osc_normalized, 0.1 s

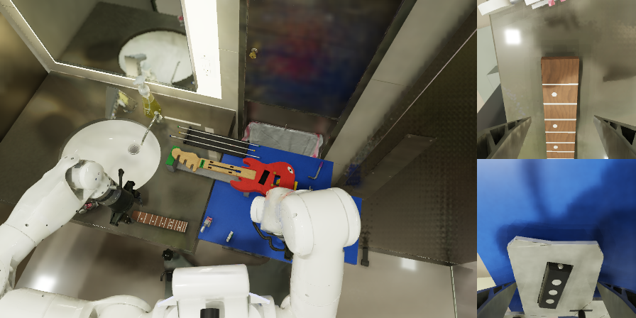R 231 -265 25, -16 -42 -89, 93 -36 0, 57. L 346 282 68, -7 -25 -97, 97 -24 -1, 54. Camera 40 -39 1083, 44 -2 -90, -2 -100 1

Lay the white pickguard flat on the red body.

[-0.006, 0.000, 0.016, 0.004, 0.000, -0.011, 0.63, 0.000, 0.000, 0.000, 0.000, 0.000, 0.000, -0.24]
